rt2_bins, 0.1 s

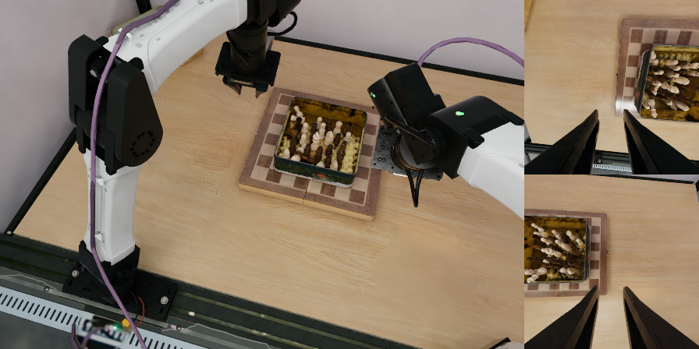R 306 -125 178, 53 -7 -84, -2 -100 7, 29. L 378 169 179, 14 8 -99, 7 -100 -7, 29. Camera -119 6 725, 51 14 -85, 27 -96 0

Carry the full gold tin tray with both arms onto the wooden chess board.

0 128 128 128 128 128 128 166 128 128 128 128 128 128 167
